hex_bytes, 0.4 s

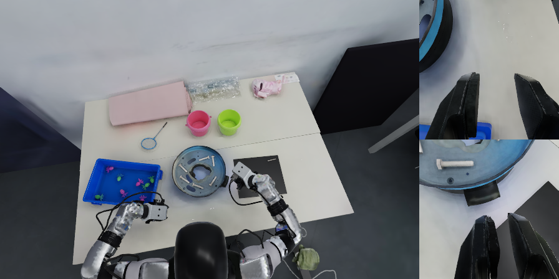R 100 953 282, -50 79 35, 57 0 82, 19. L -188 952 145, 60 79 8, -8 16 -98, 31. Camera 1061, -1 90 44, 100 2 0

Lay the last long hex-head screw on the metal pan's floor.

7FA8007FC800800800C3B8008008008008008009CA
